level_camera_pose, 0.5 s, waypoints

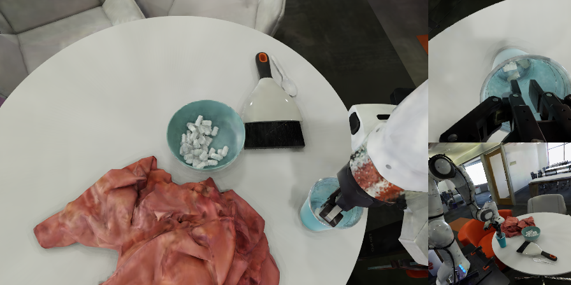R 213 507 129, -1 100 -1, -72 -1 -69, 17. Camera 606, 0 89 45, 100 0 0
R553627282499600499428499431017

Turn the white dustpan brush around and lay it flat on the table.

R550613297500600499419499441054
